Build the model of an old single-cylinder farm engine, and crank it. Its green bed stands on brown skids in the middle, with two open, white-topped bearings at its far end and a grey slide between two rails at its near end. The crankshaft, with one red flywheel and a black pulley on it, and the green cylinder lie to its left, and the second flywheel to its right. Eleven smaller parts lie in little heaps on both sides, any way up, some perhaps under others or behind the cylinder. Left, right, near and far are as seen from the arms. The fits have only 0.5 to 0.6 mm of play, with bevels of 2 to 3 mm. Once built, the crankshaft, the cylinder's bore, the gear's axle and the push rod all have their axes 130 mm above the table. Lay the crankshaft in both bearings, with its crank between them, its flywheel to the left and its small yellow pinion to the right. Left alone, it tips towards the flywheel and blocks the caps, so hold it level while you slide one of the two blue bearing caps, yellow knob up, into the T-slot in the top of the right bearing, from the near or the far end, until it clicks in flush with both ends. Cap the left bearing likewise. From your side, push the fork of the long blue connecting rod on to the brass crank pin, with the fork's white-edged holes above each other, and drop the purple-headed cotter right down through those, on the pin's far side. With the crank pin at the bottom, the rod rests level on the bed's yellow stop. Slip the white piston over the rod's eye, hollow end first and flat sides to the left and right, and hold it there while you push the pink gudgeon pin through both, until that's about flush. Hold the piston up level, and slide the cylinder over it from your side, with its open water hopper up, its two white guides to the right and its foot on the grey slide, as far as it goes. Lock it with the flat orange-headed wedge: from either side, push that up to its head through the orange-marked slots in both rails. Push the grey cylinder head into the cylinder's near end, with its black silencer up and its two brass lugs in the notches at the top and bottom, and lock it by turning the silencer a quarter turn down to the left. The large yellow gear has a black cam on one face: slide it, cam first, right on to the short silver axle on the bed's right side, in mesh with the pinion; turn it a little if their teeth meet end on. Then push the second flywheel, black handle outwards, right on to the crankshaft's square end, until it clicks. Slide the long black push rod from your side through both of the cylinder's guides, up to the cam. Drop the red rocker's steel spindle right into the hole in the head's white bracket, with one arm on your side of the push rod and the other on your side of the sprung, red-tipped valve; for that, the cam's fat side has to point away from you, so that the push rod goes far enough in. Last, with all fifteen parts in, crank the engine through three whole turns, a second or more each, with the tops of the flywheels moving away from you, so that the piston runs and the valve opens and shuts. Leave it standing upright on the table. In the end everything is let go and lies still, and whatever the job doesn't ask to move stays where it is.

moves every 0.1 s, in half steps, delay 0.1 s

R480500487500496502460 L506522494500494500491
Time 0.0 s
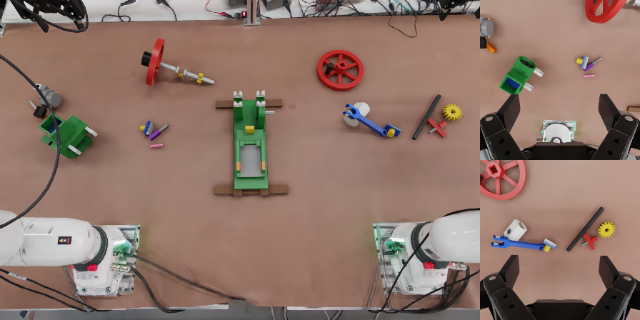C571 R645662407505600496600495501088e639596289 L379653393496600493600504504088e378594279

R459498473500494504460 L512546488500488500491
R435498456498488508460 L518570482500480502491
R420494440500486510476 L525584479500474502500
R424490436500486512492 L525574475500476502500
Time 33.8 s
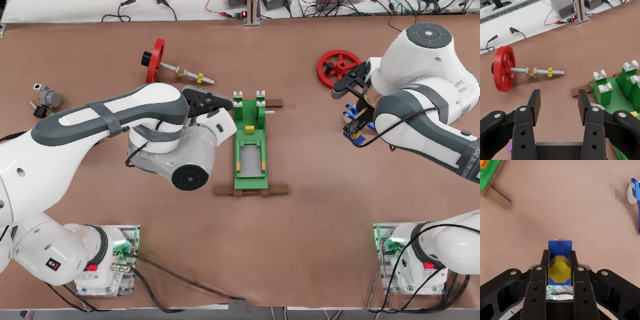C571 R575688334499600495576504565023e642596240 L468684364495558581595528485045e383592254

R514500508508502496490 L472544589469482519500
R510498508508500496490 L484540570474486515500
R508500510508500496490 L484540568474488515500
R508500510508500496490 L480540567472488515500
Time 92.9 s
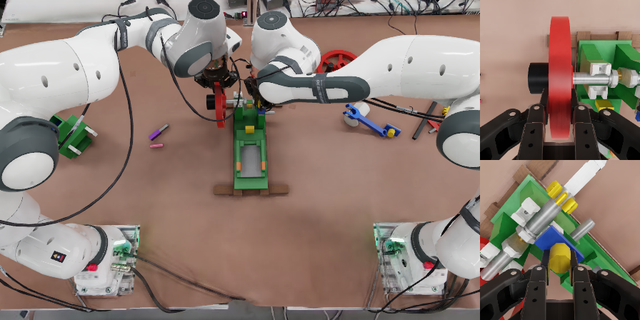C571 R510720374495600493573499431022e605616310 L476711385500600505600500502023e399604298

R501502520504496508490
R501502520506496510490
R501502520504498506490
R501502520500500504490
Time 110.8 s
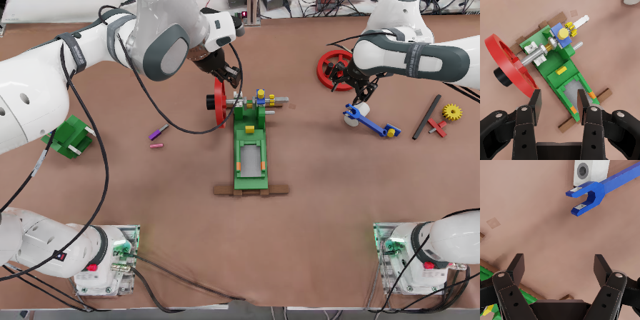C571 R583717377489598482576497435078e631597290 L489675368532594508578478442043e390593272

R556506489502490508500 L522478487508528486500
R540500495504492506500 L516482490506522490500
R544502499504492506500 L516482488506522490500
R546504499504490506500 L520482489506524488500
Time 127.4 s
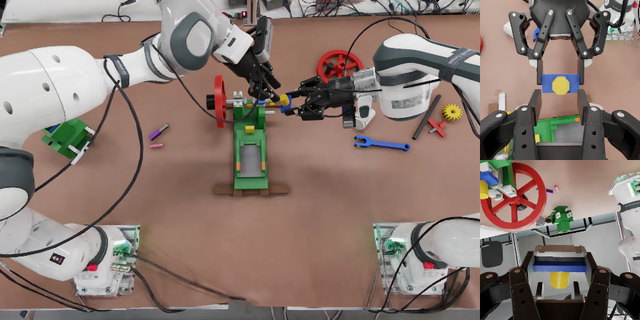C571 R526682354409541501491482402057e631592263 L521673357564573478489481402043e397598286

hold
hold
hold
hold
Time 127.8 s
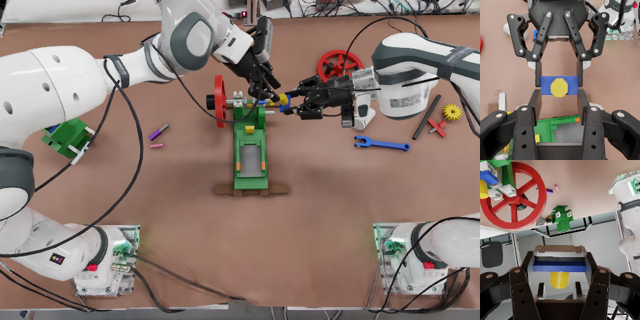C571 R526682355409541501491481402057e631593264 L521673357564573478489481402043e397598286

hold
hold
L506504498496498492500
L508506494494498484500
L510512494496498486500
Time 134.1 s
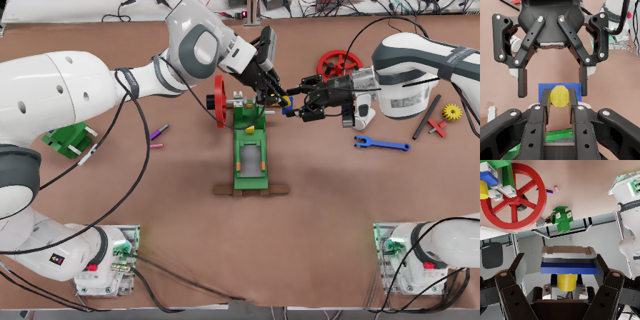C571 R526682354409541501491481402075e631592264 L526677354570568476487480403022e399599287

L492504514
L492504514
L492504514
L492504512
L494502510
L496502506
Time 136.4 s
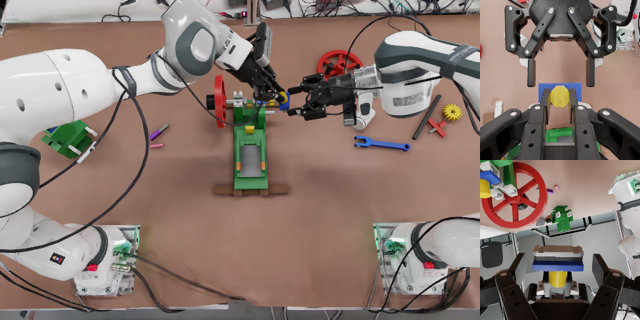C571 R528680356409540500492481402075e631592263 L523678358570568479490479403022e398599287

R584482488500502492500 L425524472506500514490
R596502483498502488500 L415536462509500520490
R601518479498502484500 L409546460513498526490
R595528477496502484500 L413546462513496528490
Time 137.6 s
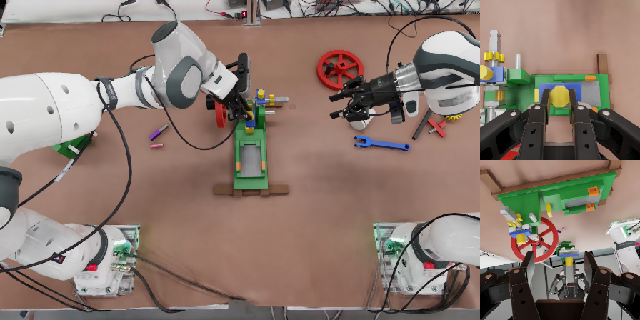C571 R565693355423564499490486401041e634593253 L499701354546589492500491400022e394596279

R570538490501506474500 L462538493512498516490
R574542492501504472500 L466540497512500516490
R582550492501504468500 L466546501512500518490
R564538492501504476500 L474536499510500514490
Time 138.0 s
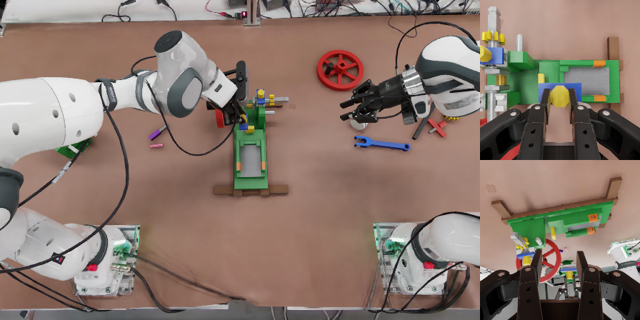C571 R574699356431572498489488401041e634593253 L495706355540592496501495400022e394596279

R564540494501506476500 L482534504506502510490
R566548494503504474500 L486534510506502508490
R576558496503504470500 L486536516506502508490
R560546494501504476500 L486532516506500506490
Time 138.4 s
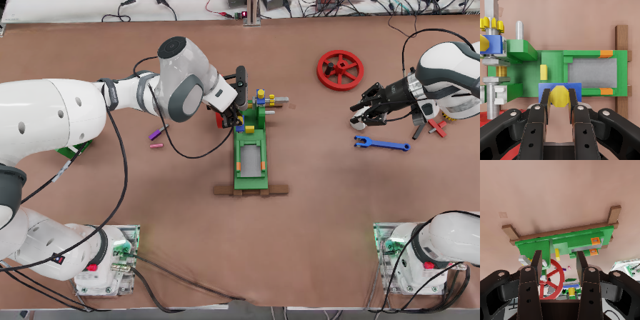C571 R585706356441581500488491401041e633593253 L493710356536593498501497400022e395596281

R560550496501504476500 L487528520504500506490
R564556498501504474500 L489522524
R570566500501502472500 L491520528
R574572498501502468500 L495516532
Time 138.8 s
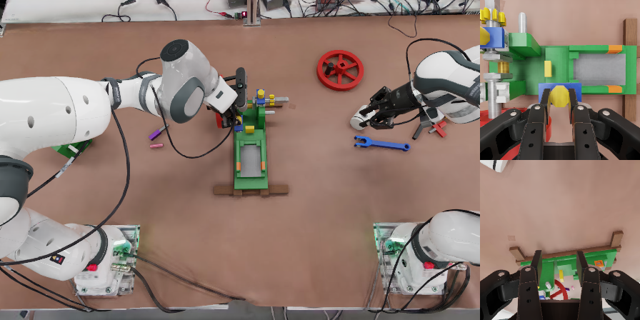C571 R593712356450586501487494401041e632593254 L492713358535594499501498400022e396597283

R576576498499502468500 L499514534
R574574500499502468500 L501514534
R576572498499502468500 L501512532
R578572496499502468500 L501512530
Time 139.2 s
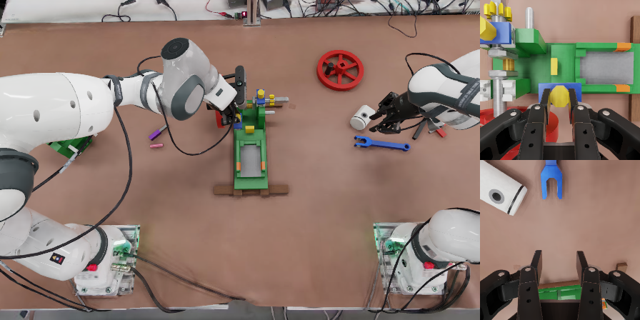C571 R605721356464593502487497401041e631593256 L492715362535594499502498400022e397598285

R580570494499502468500 L501512530
R556554495499502476500 L499508524
R556554493499502478500 L499508522
R562556494501502478500 L499508522
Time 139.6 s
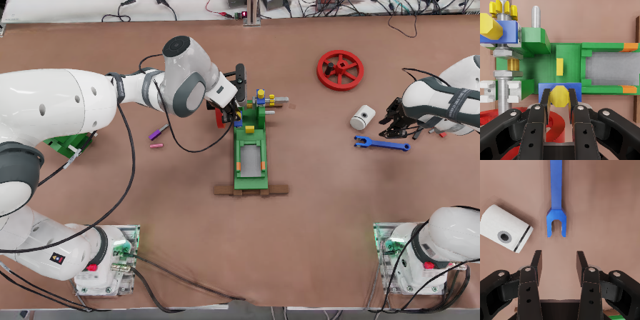C571 R615729355477597502487499401041e631593261 L492716364535594499503498400022e397599288

R574562492501502476500 L499508522
R560554492501502480500 L499506520
R558556492500502482500 L498504518
R558558492500502484500 L498504516
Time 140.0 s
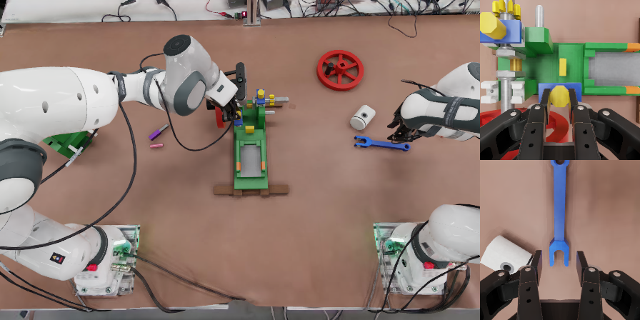C571 R626735354488599502487501401041e631593265 L492717365535594499503498400022e398599289

R558558492500502484500 L498502514
R544550491498502490500 L498502512
R528550493498502492500 L498502510
R516548496 L498502510
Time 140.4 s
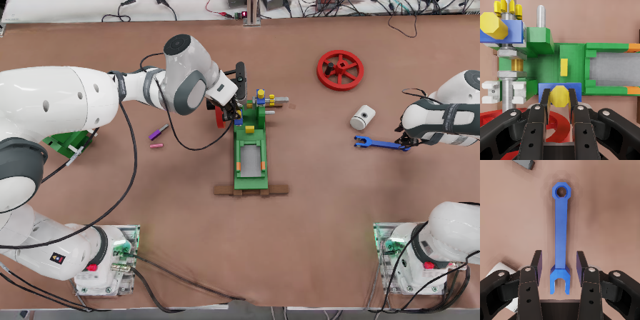C571 R634741354494600502488502401041e632593271 L492717366535594499503498400022e398600289

R510548496 L498502510
R508546496500502496500 L498502510
R504536496 L498502510
R500532496 L498502510
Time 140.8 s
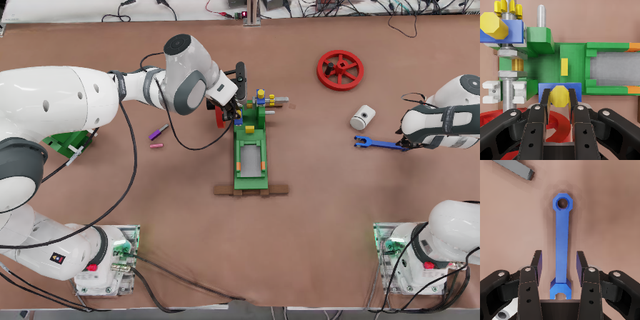C571 R636746354496600502488502401041e635593276 L492717366534594499502498400022e398600289

R496530496 L500502506
R494530496
R494532496
R494532496
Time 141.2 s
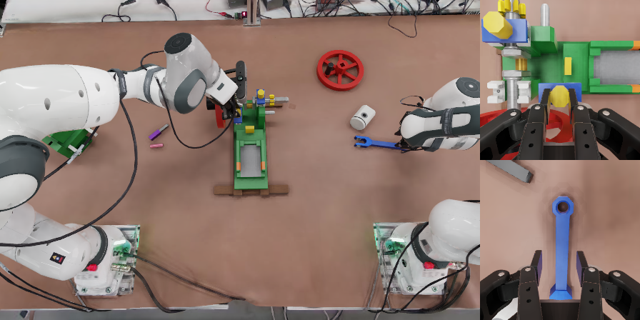C571 R637749354497600502488502401041e636594280 L492717367534594500502499400022e398600290

R494528496
R492522496
R492516498
R494512498
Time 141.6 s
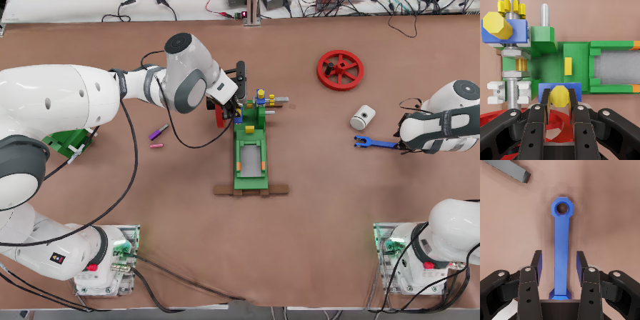C571 R637751353497600502488502401041e637594282 L492718367534594500501499400022e398600290

R494510498
R494510498
R494510498
R494510498
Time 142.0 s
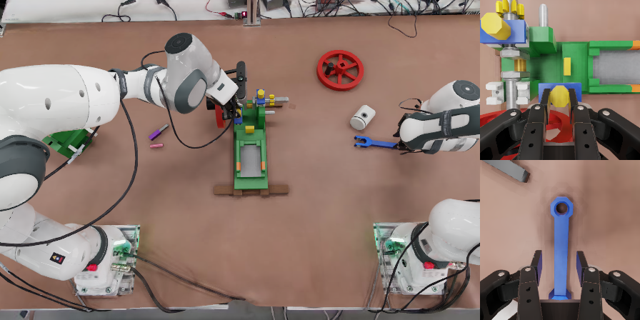C571 R637751353497600502488502401041e638594283 L492718367534594499501499400022e398600290

R494510498
R494510498
R496508496
R498506496
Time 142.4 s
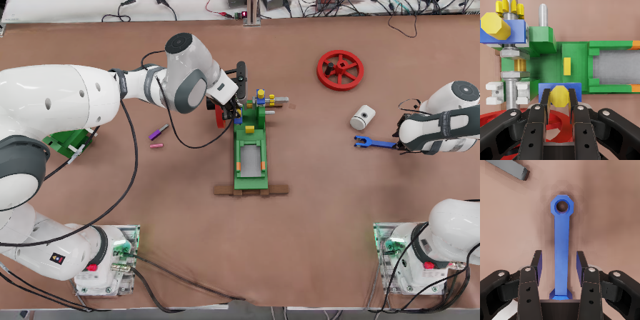C571 R636752354497600502487502401041e638595283 L492718367534594499501499400022e398600290

hold
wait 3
L500498504500500496490
L500498510500500494490
L500498516500500494490
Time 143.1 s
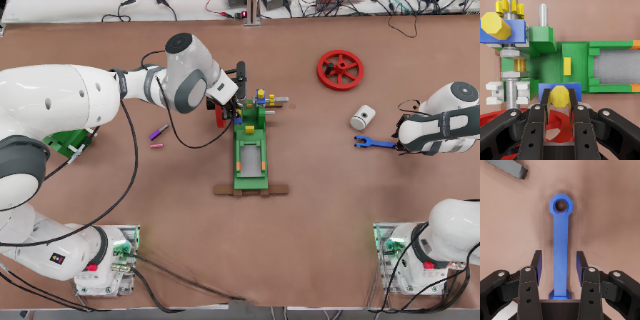C571 R636752353497600502487502401041e638595284 L492718367534594499500499400022e398600290

L501498520500500494490
L503498520498498494490
L505500520498498494490
L505504520498498494490
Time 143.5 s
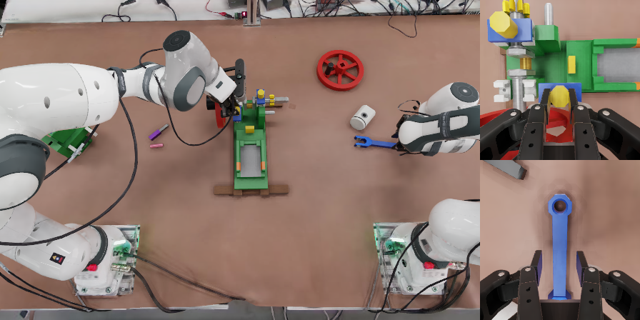C571 R636753353497600502487502401041e638595284 L491717370534594500500500400022e398600290

L507506520498498494490
L507508520498498494490
L509508520
L510508518
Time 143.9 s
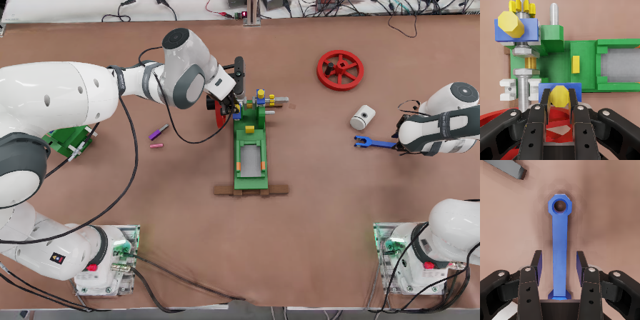C571 R636753353497600502487502401041e638595284 L491717371534594501500500400022e398600291

L508506518
L508506518
L506506518
L506506516
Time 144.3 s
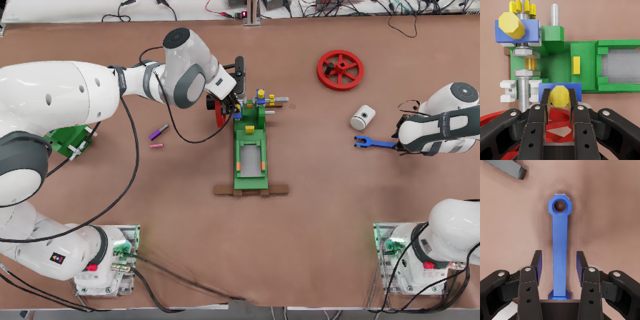C571 R636753353497600502487502401041e638595284 L491717371534594500500500400022e398601291

L504504516
L504504514
L504504514
L504504514
L504504514
L504504514
L504504514
L504504512
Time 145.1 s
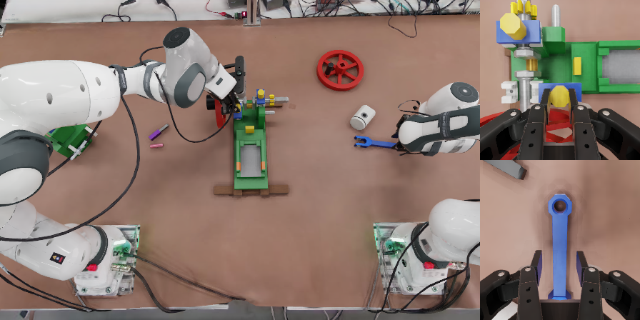C571 R636753353497600502487502401041e638595284 L492717372535594500500500400022e398601292

L502502508
hold
hold
hold
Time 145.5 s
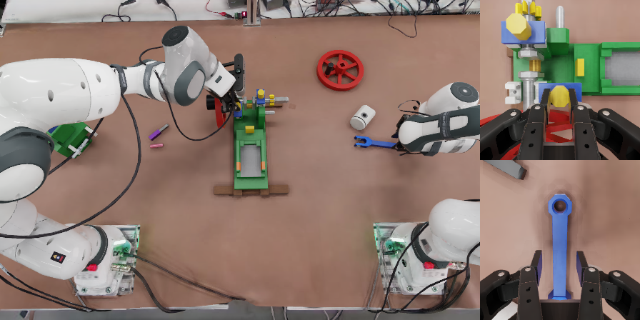C571 R636753353497600502487502401041e638595284 L492717373536593500501499400022e398602293

L502502504
L502502508
L502502516
L501502524
L501502534
L501502544
L501502552
L501502556
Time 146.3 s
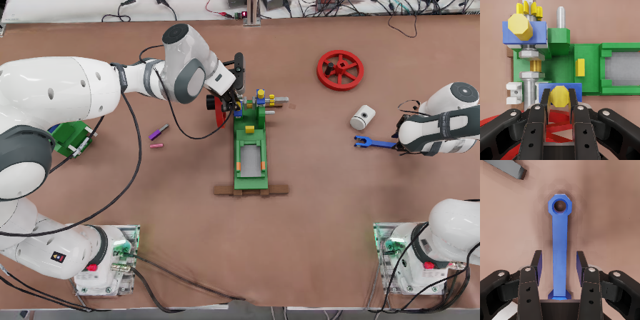C571 R636753353497600502487502401041e638595284 L492717375537593498501498400022e398602294

L499504556
L499504556506500500490
L498504560508498500490
L498504564510498500490
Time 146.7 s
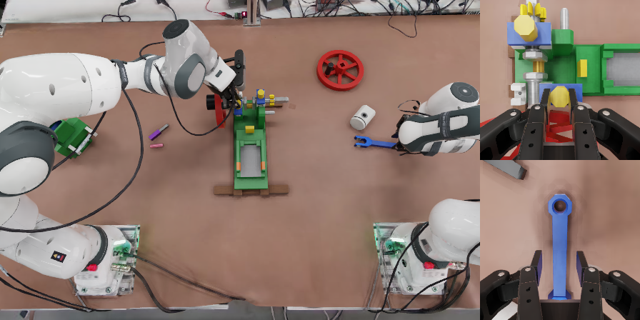C571 R636753353497600502487502401041e638595284 L492717375537593497500496400022e399603296

L498504568510498500490
L498504574510498500490
L498504578510498500490
L498504582512498500490
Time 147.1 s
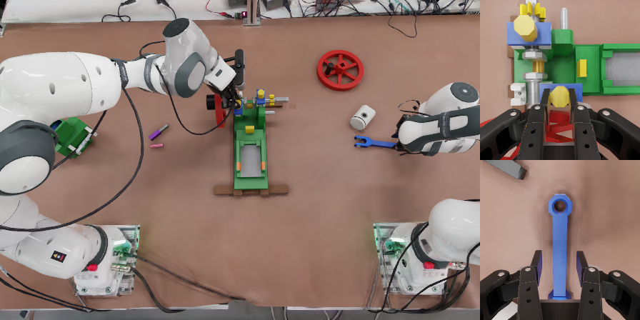C571 R636753353497600502487502401041e638595284 L492717375536593495500495400022e399603296

L498504578512498500490
L498504574514496500490
L498504574514496500490
L498504574514496500490
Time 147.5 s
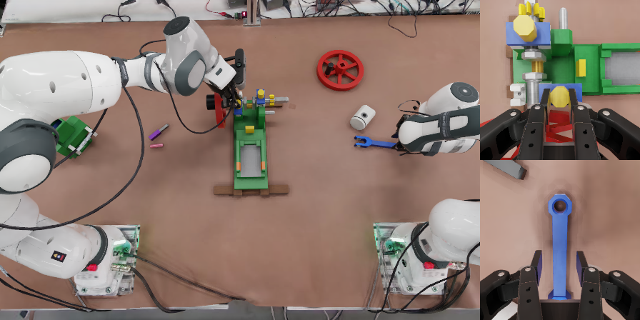C571 R636752353497600503487502401041e638595284 L492717375536593495499495400022e399603296

L498504574514496500490
L498504574514496500490
L498504574514496500490
L498504574514496500490
L498504574514496500490
L498504574514496500490
L498504574514496500490
L498504574514496500490
L498504574514496500490
L498504574514496500490
L498504574514496500490
L500500500500500500490
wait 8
L500504502512496500490
L498506504526494501490
L498506510524496499490
L496506516518498496490
L496504516508500498490
L498502508498500502490
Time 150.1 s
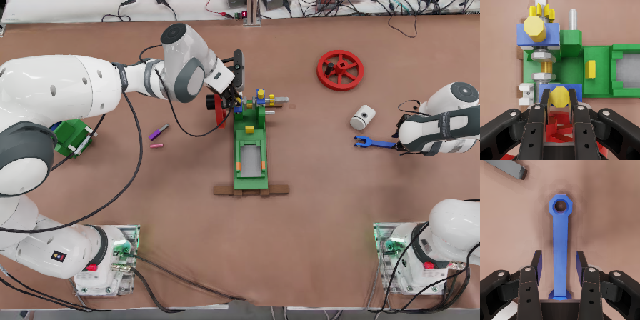C571 R636752353497600503487502401041e638595284 L492717379539592503501503400022e398603296

L500502500496498506490
L500502496496494510490
L500502490500494510490
L500502486504496512490
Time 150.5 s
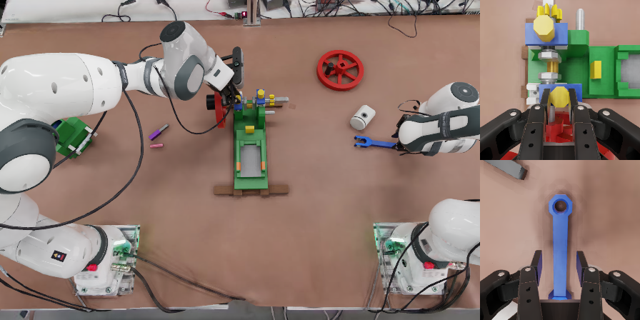C571 R636752353497600503487502401041e638595284 L492717380538592503503502400022e399603297

L500502486500500508490
L498502486496504504490
L498502486496504504490
L498502486496504504490
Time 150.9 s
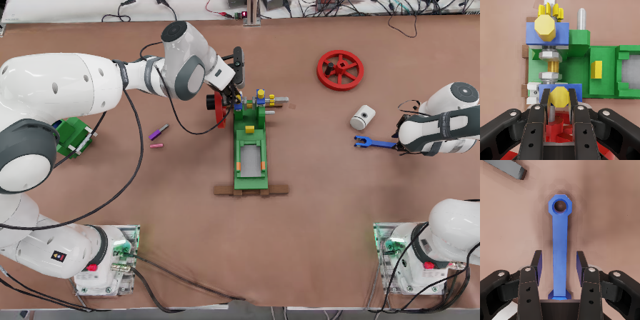C571 R636752353497600503487502401041e638595284 L492717380538593503503502400022e399603297

L498502486496504504490
L498502486496504504490
L498502486496504504490
L498502484
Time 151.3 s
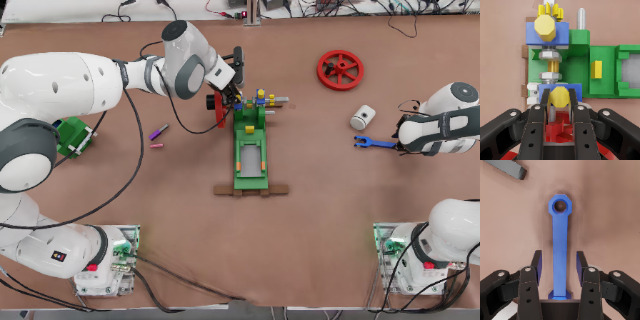C571 R636752353497600503487502401041e638595284 L492717381538593503503502400022e399604297

L498502484
L498502484
L498502484
L498502484
L498502486
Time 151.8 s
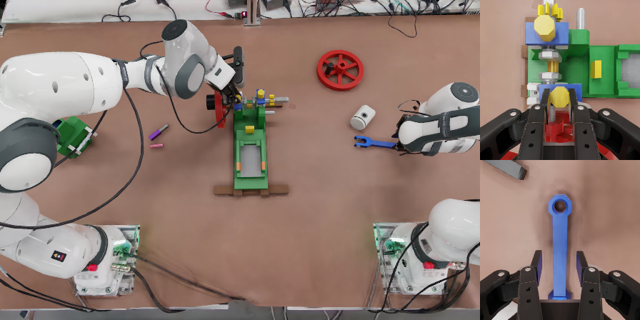C571 R636752353497600503487502401041e638595284 L492717380538593502502501400022e399604297

L498502488
L498502490
L498502492
L498502492
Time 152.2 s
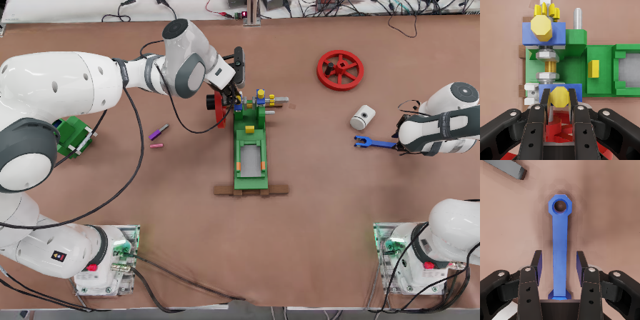C571 R636752353497600503487502401041e638595284 L492717380537593501502500400022e399604297

L498502492
L498502492
L498502494
L498502494
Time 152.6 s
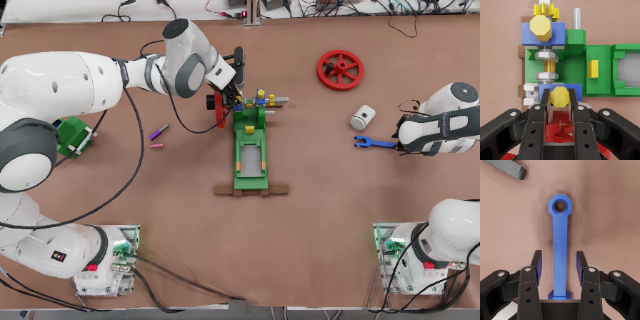C571 R636752353497600503487502401041e638595284 L492717379537593501501500400022e399604297

L498502494
L498502494
L498502494
L498502494
L498502494
L498502502
L498502510
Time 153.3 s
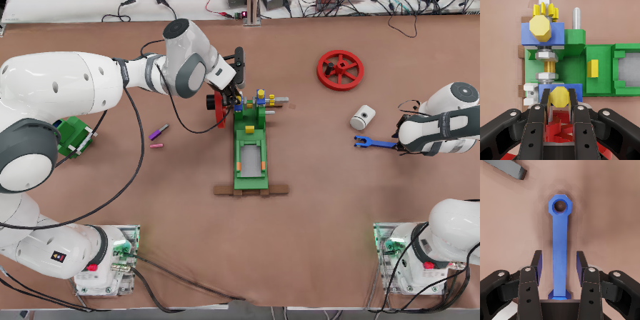C571 R636752353497600502487502401041e638595284 L492717379537593501501500400022e399604297

L498502514
L498502518
L497502522
L497502528
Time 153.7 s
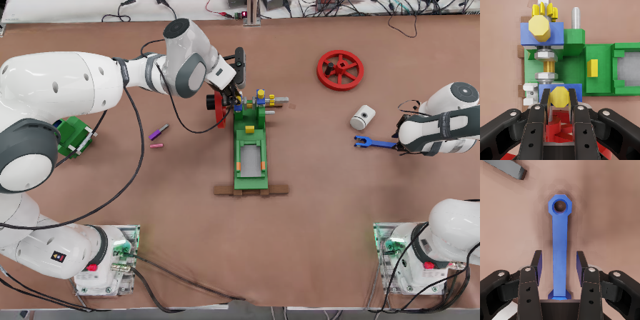C571 R636752353497600502487502401041e638595284 L492717379536593500500500400022e399604297

L497502532
L497502536
L497502540
L497502544
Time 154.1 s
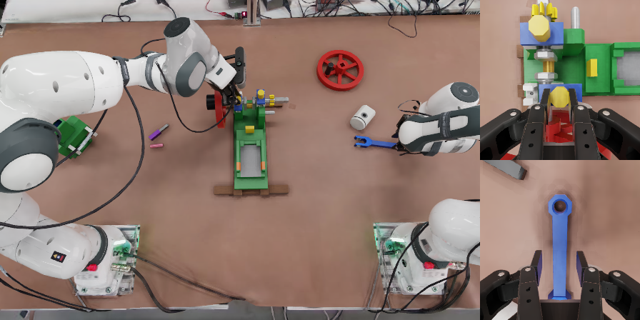C571 R636752353497600502487502401041e638595284 L492717379536593499500499400022e399604297

L497502544
L497502544
L497502544
L497502544504496498490
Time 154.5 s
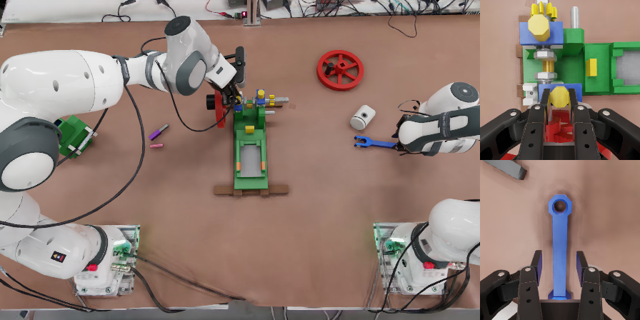C571 R636752353497600502487502401041e638595284 L492717379536593498499498400022e399604298

L499502544504496498490
L499502544506496498490
L499502544506496498490
L499502544506496498490
L499502544506496498490
L499502544506496498490
L499502544506494498490
L499502544506494498490
L499502542506494498490
L499502542506494498490
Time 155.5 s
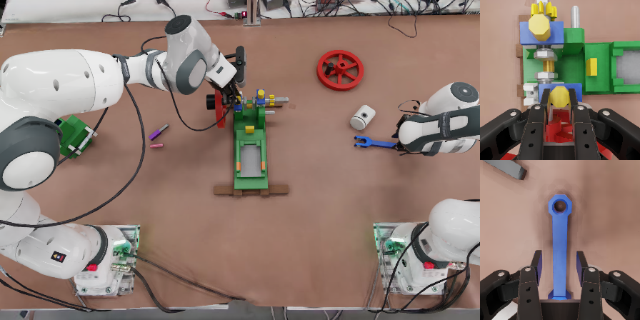C571 R636752353497600502487502401041e638595284 L492717380535594498499499400022e399604298

L500500500500500500490
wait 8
L498502504504496498490
L498502508510494496490
L500502514508498498490
L500502518506500502490
L500502514
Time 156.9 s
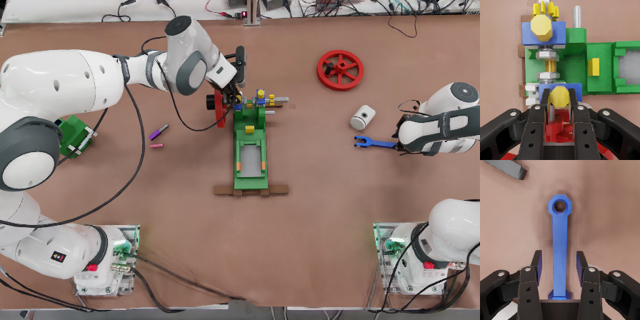C571 R636752353497600502487502401041e638595284 L492717380535594500499500400022e399604298

L499502520498498502490
L499502526494496500490
L499502526494496500490
L497502524498494496490
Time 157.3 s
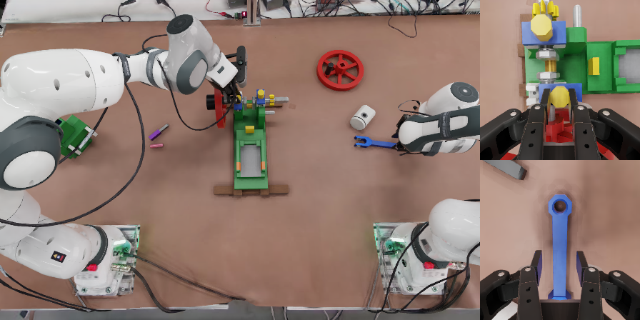C571 R636752353497600502487502401041e638595284 L492717380534594498499498400022e399605298

L497502524500490492490
L497502522504490490490
L497502522508490488490
L497502522508492490490
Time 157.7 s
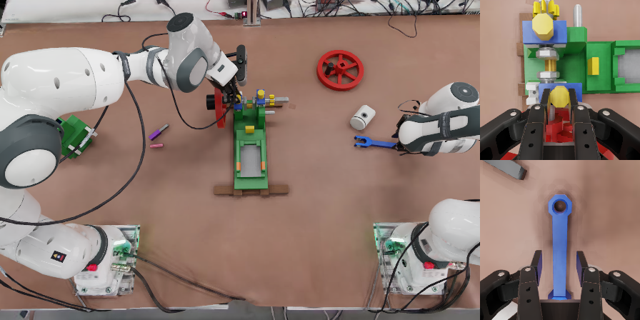C571 R636752353497600502487502401041e638595284 L492717382535594499500499400022e399605299

L500502516504496496490
L500502510
L500502510
L500502510
L500502510
L500502510
L500502510
L500502510
L500502510
L500502510
L500502510
L500502510
L500502510
L500502510
L500502510
L500502508
L500502512
L500502516
L499502520
L499502522
L499502522
L499502522
L499502522
L499502522
L499502522
L499502522
L499502522
L499502522
L499502522
L499502522
L499502522
L499502522
L499502522
L500502514508498498490
L502502506514498500490
L502502506514498500490
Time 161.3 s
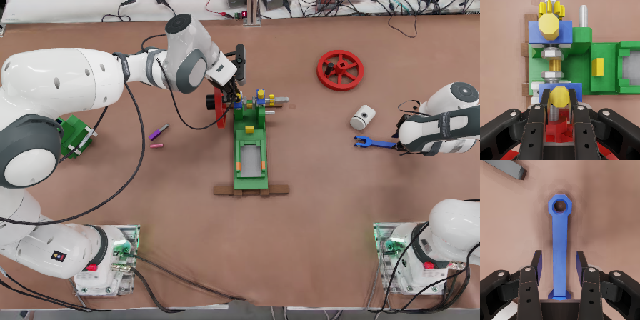C571 R636752353497600502487502401041e638595284 L492717382535594501501500400022e399605299

L500502512510500496490
L498502514504504492490
L498502514502506494490
L498502514496504494490
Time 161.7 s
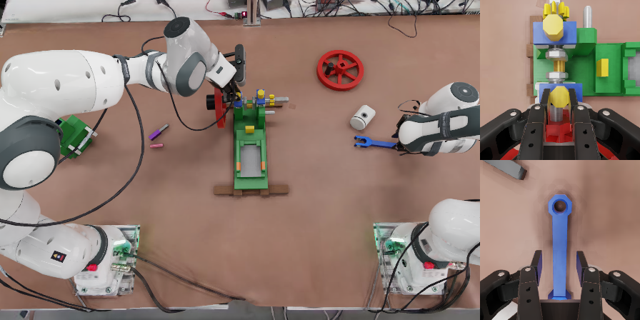C571 R636752353497600502487502401041e638595284 L492717384537593504501504400022e399605299

L498502512490502496490
L498502512490502496490
L500502510492498500490
L500502506494494506490
